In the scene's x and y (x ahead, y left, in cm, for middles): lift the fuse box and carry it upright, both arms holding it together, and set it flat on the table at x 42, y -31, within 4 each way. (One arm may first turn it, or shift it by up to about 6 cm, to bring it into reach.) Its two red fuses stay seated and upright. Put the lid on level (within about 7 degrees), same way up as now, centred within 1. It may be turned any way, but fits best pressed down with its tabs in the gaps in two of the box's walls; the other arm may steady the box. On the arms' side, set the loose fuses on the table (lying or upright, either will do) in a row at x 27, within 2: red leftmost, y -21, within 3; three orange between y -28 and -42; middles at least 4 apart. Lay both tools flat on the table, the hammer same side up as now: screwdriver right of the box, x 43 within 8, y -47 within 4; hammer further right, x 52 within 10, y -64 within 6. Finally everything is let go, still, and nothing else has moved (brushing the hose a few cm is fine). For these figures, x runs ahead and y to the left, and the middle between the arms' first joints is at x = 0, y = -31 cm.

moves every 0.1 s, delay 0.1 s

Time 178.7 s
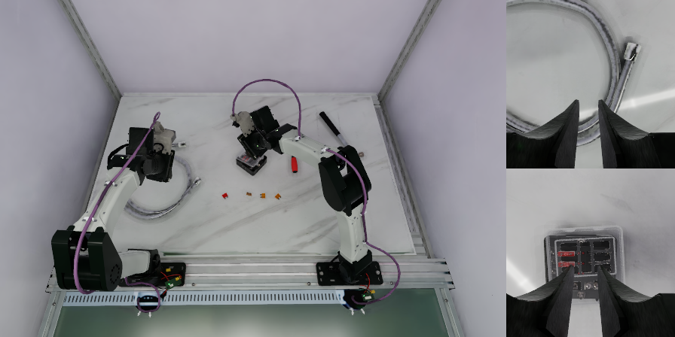C559 R501722399451576542565500576026 L434709369516583554597498474022

R503510491495499496500
R504513487494499495500
R506514486493499495500
R506513485493499495500
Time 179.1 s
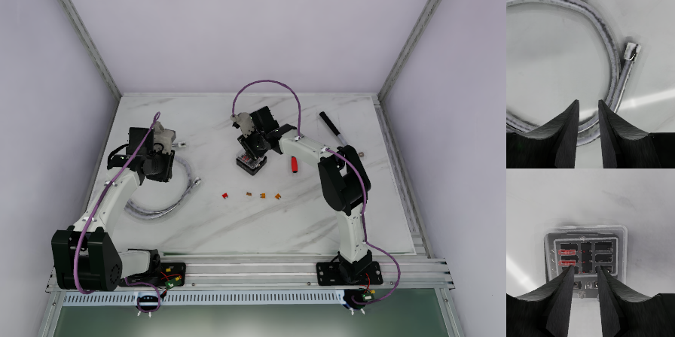C559 R502723399451577541565501576026 L434709369516583554597498474022

R506513484493499495500
R506515481492499494500
R507516479491498493500
R507517478491498493500
R507518476490498493500
R508519475489498492500
R508519475490498492500
R508518475490498492500
R508518475490498492500
R509519476490498492500
R510519476490499492500
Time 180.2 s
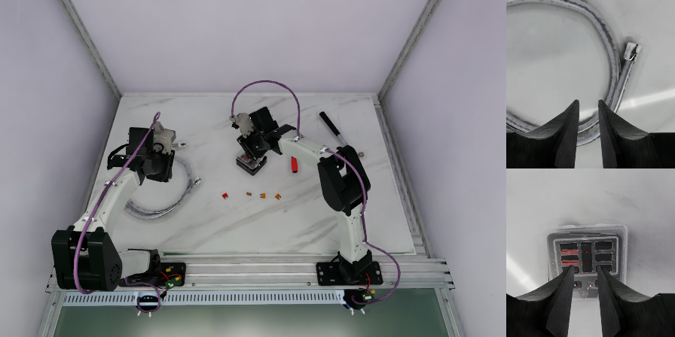C559 R501723398451577540564501577026 L434709369516583554597498474022

R510518477490499492500
R510518477490499492500
R510518477490499492500
R511517476490499492500
R512515476490499492500
R513513476490499493500
R514511477490499493500
R514509477490499493500
